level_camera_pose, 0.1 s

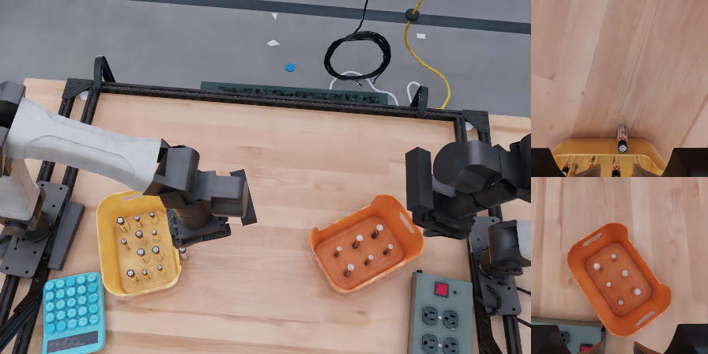R 295 773 293, -45 89 5, 11 0 99, 32. L -137 869 302, 8 100 2, 24 0 -97, 34. Camera 967, 2 90 44, 100 -2 0
R574693323455589505511500599032 L466717325508600502524500403034

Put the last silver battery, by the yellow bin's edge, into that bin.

R574693323455589505510500599032 L465717324506600502524500403034
